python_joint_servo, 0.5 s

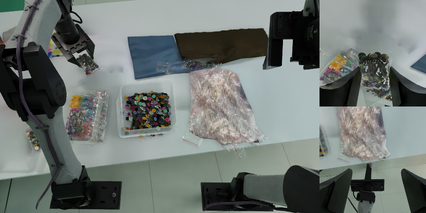R joints -12 85 111 -87 -4 -10, 270 -280 324, 48 -2 -87, -1 -100 2, 87. L joints 7 128 119 -73 -4 -32, 437 278 115, 14 9 -99, 63 -78 2, 47. Camera -16 3 701, 42 1 -91, 1 -100 0
right.servo_j([-0.206, 1.477, 1.930, -1.526, -0.076, -0.180])
right.gripper.move(0.087)
left.servo_j([0.118, 2.226, 2.075, -1.267, -0.077, -0.559])
left.gripper.move(0.047)

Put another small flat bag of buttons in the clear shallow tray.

left.servo_j([0.112, 2.214, 2.098, -1.328, -0.089, -0.571])
left.gripper.move(0.003)
